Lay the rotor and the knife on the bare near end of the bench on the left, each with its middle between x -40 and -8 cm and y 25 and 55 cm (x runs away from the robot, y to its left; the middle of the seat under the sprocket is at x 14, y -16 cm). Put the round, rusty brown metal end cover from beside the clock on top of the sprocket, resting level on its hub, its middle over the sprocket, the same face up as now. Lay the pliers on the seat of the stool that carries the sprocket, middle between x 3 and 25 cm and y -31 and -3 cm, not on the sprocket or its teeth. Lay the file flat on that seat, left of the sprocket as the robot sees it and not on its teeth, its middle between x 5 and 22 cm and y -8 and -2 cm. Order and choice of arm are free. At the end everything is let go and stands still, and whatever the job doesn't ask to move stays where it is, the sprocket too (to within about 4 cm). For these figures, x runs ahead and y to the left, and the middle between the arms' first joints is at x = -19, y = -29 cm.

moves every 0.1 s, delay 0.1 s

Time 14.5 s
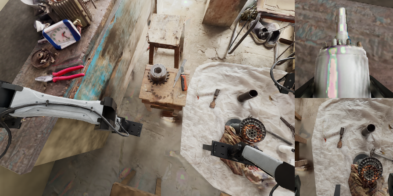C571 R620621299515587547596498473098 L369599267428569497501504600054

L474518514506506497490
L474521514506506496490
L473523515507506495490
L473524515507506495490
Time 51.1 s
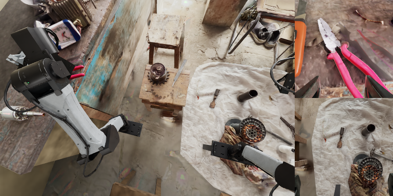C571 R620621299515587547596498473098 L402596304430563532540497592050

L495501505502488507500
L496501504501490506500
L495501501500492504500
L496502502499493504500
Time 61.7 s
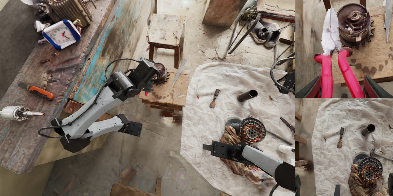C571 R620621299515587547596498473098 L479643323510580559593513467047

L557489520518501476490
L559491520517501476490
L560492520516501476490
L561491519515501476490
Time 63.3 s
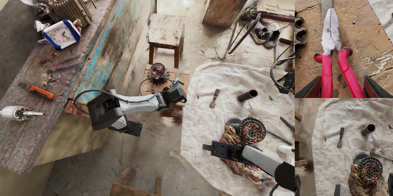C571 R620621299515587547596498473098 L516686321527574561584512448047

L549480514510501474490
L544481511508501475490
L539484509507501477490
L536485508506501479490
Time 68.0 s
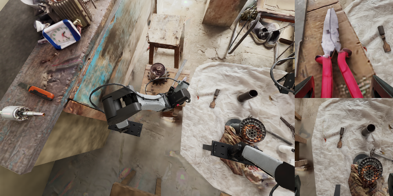C571 R620621299515587547596498473098 L529689326538569562585501447064

L492485525480499513500
L487500519477501517500
L485511516474502519500
L485514515474502519500
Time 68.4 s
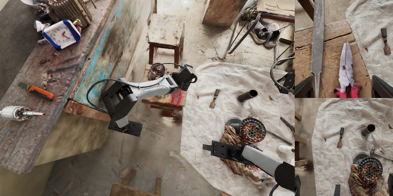C571 R620621299515587547596498473098 L530679339530579553587499451064

L486510512476502516500
L488508505480503513500
L488507500482503511500
L489506499484503509500
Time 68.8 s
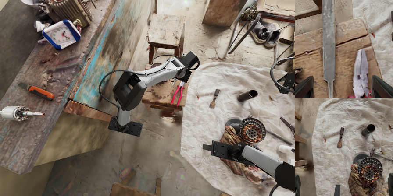C571 R620621299515587547596498473098 L528681346518591537588502452064

L491504501486502508500
L492503502488501507500
L493503499491501505500
L493503499492501505500
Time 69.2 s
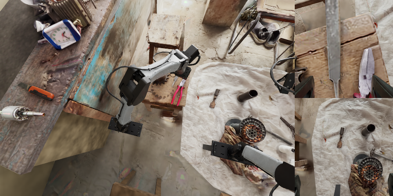C571 R620621299515587547596498473098 L527681349513595527587502451064

L494502500492501504500
L496501505492500504500
L495501505492500504500
L494502501493500504500
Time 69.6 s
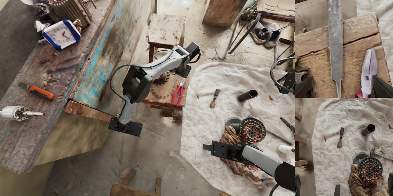C571 R620621299515587547596498473098 L527681351510597522587502451064

L494502497494501503500
L495502495496501502500
L496501496497501501500
L497501498
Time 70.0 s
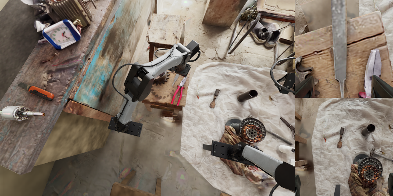C571 R620621299515587547596498473098 L526682351507598519587503451064

L498501498
L498501498
hold
hold
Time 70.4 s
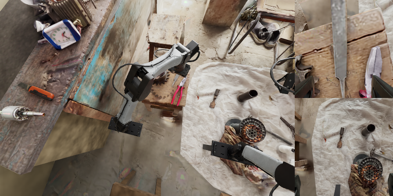C571 R620621299515587547596498473098 L525682351507598518587503451064

hold
hold
hold
L501509505500499500478
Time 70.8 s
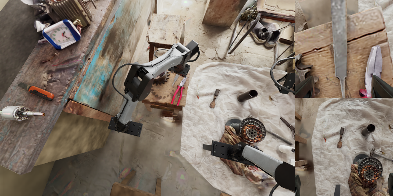C571 R620621299515587547596498473098 L525682350507598517587503451064

L501518508500499500478
L501517508500499500486
L503519508
L504517507
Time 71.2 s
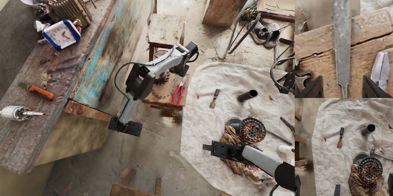C571 R620621299515587547596498473098 L525686352505599516587503452044

L505517507
L503517506
L502516505
L501514504
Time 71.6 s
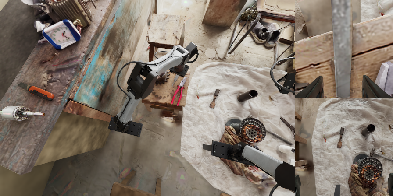C571 R620621299515587547596498473098 L526690354506598517587503452044

L501513503
L501514502
L501514501
L501513501
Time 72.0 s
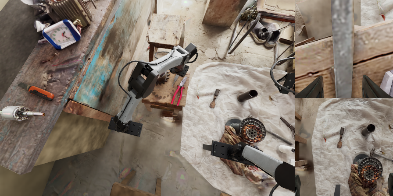C571 R620621299515587547596498473098 L527693355506598517587503452044

L500510500
L499507499
L499506499
L499505499
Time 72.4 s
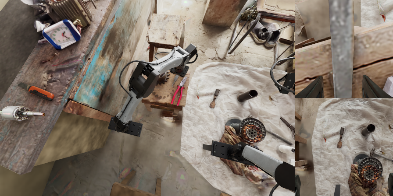C571 R620621299515587547596498473098 L527694356506598517587503452044

L498505499
L498505499
L498504499
hold
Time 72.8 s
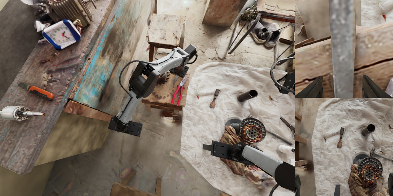C571 R620621299515587547596498473098 L527695355506598517587503452044

hold
hold
hold
L500501499500499500460
L501501499500499500460
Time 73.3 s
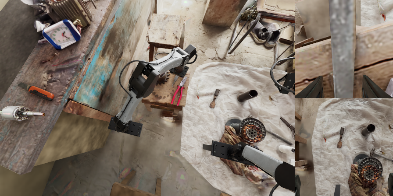C571 R620621299515587547596498473098 L527695356507598517587502452034

L499498499500499501477
L498498498500499501480
L498498498500500501480
L499498498500500501480
L499498498
L499498498
L498498498
L498498498
L498498499
L498498499
L498498499
L498498499
L498498499
L498498500
L499498500
L499498500
L499498500
L498486500
L499473500500502500490
L496454498500505500490
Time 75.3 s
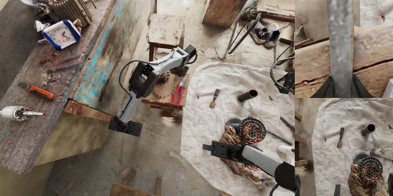C571 R620621299515587547596498473098 L527695355506598517587502452021

L497435498501508499490
L494423496503513495490
L487415492505518493490
L478426486504520493490
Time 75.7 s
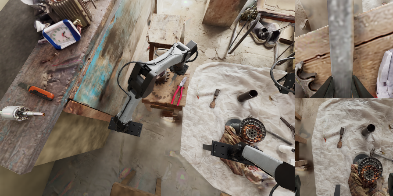C571 R620621299515587547596498473098 L523684353503599513584505445021

L474443482502521494490
L471466479500522495490
L472480478500523496490
L474485478500524495490
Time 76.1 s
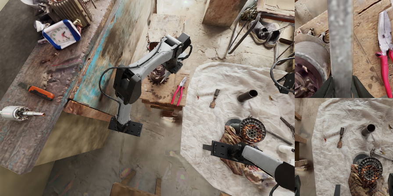C571 R620621299515587547596498473098 L511669347505599513573505432021

L477483481502524492490
L480482484504525490490
L480483486504525490490
L480485487504527490490
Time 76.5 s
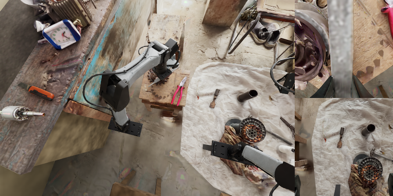C571 R620621299515587547596498473098 L498668338505600507558503418021

L480487489504528490490
L480488490504530490490
L481488492504531490490
L484488497503532490490
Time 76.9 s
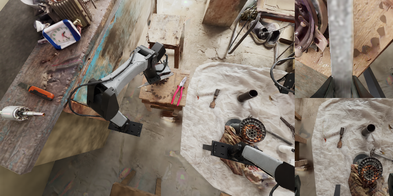C571 R620621299515587547596498473098 L487667333508600505537502407021

L486489499502533490490
L488490502502533491490
L490491503501534491490
L493491506501534492490
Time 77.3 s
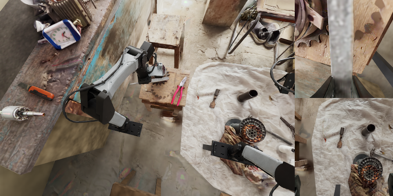C571 R620621299515587547596498473098 L479667334511599502511501401021

L495490510501534492490
L498492516501533492490
L501494521501533491490
L502502522500533491490
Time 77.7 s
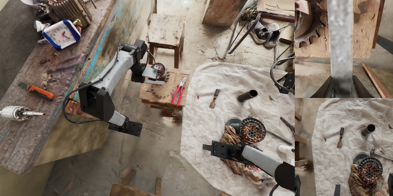C571 R620621299515587547596498473098 L474666336511599497483499401021

L502507521500533492490
L502517519500531492490
L503525519500529492490
L505532518501523492490
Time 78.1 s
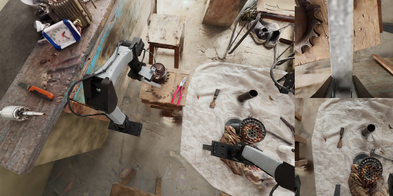C571 R620621299515587547596498473098 L471671341510599491456497410021

L507536515501518492490
L509527511502513493490
L510522511503509493490
L510519511503506493490
